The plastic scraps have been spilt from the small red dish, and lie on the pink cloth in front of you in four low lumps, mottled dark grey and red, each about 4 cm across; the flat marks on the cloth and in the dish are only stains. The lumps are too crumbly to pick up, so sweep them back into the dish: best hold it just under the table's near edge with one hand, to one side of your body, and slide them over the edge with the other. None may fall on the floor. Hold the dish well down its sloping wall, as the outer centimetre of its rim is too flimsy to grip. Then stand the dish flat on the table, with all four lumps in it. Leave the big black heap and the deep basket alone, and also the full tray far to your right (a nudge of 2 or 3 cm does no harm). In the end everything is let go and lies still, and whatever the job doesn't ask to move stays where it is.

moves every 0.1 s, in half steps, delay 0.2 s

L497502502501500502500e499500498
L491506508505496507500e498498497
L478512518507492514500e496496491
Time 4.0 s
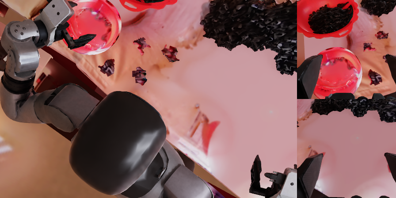C579 R574722263515559579597508476082e541719212 L468723343569557543552502414082e431722292

L467518526512490524500e493494486
L452524536517486532500e491492480
L443526540523486540500e488490476
L435526543528486547500e488488472
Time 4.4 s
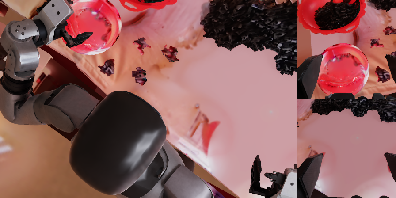C579 R574722263515559579597508476082e541719212 L464726345563561548554510417082e430721290

L431524541529488553500e487484470
L430522539532492556500e487482468
L432518535534498559500e488478465
L439516528534506559500e487476463
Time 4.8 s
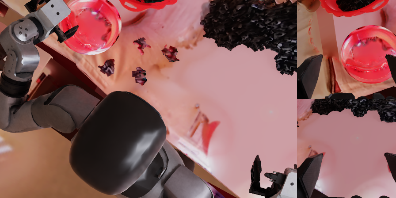C579 R574722263515559579597508476082e541719212 L455730351544567560555533423082e428719286

L449514521532514560500e488474462
L462514512531522559500e489472464
L477516502529530555500e491470462
L492520489524536549500e492468464
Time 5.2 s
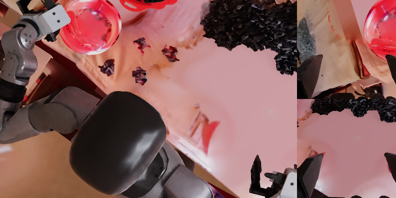C579 R574722263515559579597508476082e541719212 L443735356519566573534565432082e426714279

L507526478520542542500e493466466
L518532466513546537500e496466469
L527536455508548529500e497466471
L532538444503546522500e498468472
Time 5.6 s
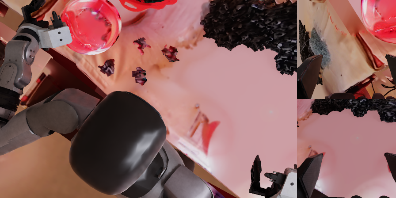C579 R574722263515559579597508476082e541719212 L441740354517562577500578438082e424709273

L533540436499544516500e500470476
L531536432494540509500e500472478
L528532435493534505500e500474483
L523526442491528501500e500478486
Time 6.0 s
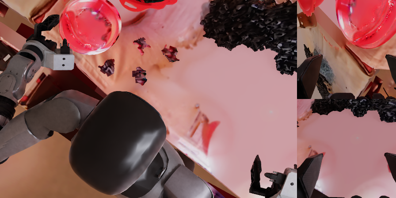C579 R574722263515559579597508476082e541719212 L446746345527563573476578442082e424704268

L516520453493522500500e502484489
L510512469496514501500e502490492
L502504482498506501500e501492494
L499500491
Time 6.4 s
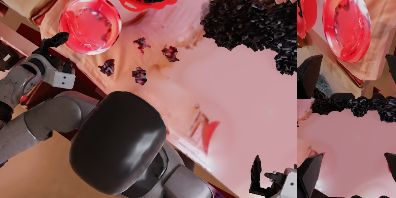C579 R574722263515559579597508476082e541719212 L450751335540567563464575444082e424700266

L497500495
L498500497
L498500497
L498500497
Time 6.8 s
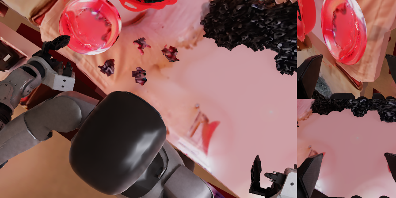C579 R574722263515559579597508476082e541719212 L451752334541567562464574444082e424700266

hold
hold
hold
hold
L501508504500500500460
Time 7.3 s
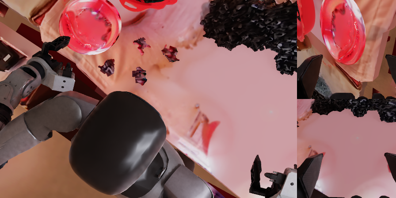C579 R574722263515559579597508476082e541719212 L451752333540567562463574444082e424699265

L503516508500500500460
L504524512500500500460
L504526512498500501472
L505528511498500501485
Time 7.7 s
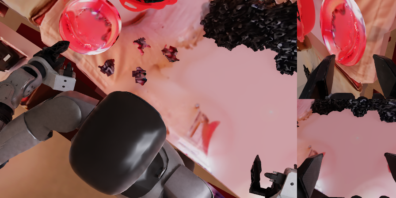C579 R574722263515559579597508476082e541719212 L451753334541567562463574444042e424701266

L504528509498500501495
L501520504
L502518506
L505516511
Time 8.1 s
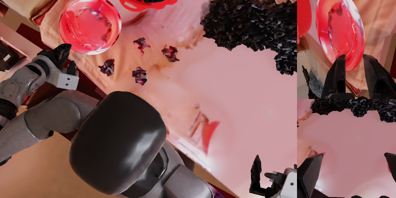C579 R574722263515559579597508476082e541719212 L452757336541567562463574444021e424705268

L507518514
L505518511
L503512505
L503510505
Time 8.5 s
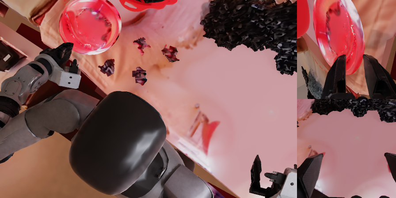C579 R574722263515559579597508476082e541719212 L453759338541567562464575444021e425707270

L506510508
L507512510
L506512508
L505510507
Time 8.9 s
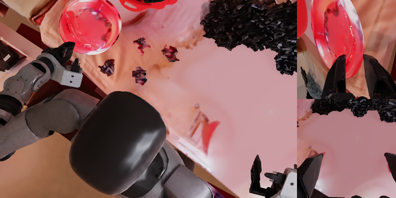C579 R574722263515559579597508476082e541719212 L454761339541567562464574444021e425709271

L505510507
L505508507
L505508507
L506508508
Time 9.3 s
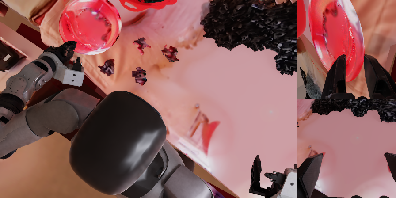C579 R574722263515559579597508476082e541719212 L454763340541567562464574444021e425710273

L506508508
L505508507
L505508507
L506508508
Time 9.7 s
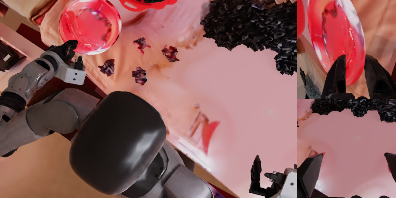C579 R574722263515559579597508476082e541719212 L455764341541567562464574444021e425712274

L506508508
L505508507
L503506505
L502506503
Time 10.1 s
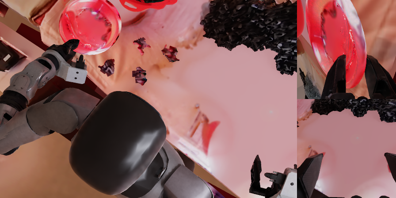C579 R574722263515559579597508476082e541719212 L456765342541567562464574444021e426713275

L501506502
L500506500
L500506500
L500504500
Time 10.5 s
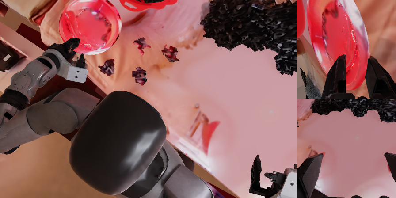C579 R574722263515559579597508476082e541719212 L456765343541566563464575445020e426713275

L499504498
L501504497
hold
hold
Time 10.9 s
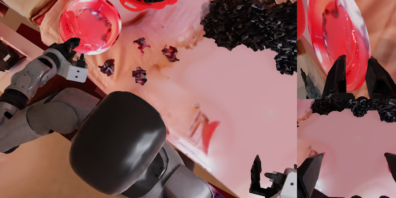C579 R574722263515559579597508476082e541719212 L456765343541566563464575445020e426713275

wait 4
L499502498498500501481
L499502498498500501481
L501496502502500499493
L501496502
L501496502
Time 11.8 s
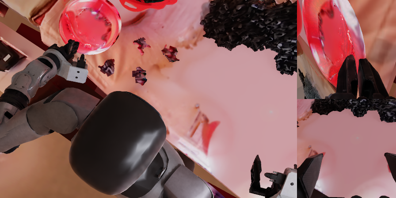C579 R574722263515559579597508476082e541719212 L456766343540568562463574443002e426713275

hold
L499486503
L501474502
L501464502
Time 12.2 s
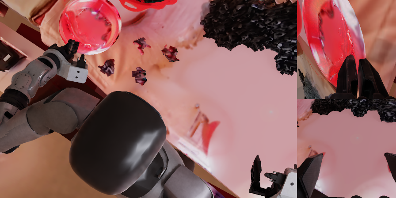C579 R574722263515559579597508476082e541719212 L456766343540568561462573443002e426713275

L505456507
L506456508505500497499
L506468508
L506482508
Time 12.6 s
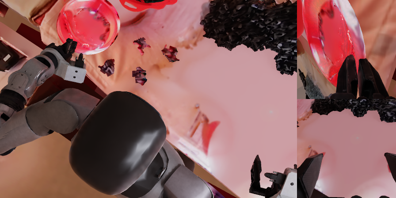C579 R574722263515559579597508476082e541719212 L455762342539569560461572443002e425711274

L505490507
L503492505
L503492505
L503492505
